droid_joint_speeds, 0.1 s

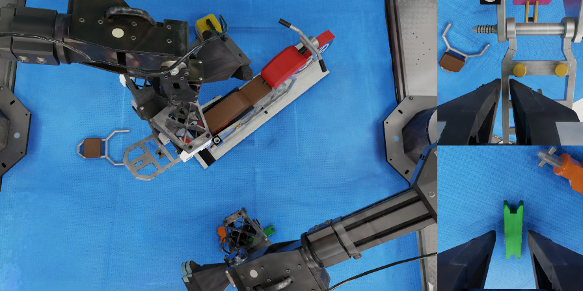R joints 29 35 -3 0 73 -1, -204 -99 15, 13 -22 -97, 86 50 0, 26. L joints 2 14 -4 -10 91 -37, -21 80 178, -17 19 -97, -77 -64 1, 6. Camera -141 5 675, 19 -3 -98, 1 -100 4

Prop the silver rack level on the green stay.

[0.00, 0.01, -0.02, 0.01, 0.02, 0.00, 1.00, 0.00, 0.00, 0.00, 0.00, 0.00, 0.00, 1.00]
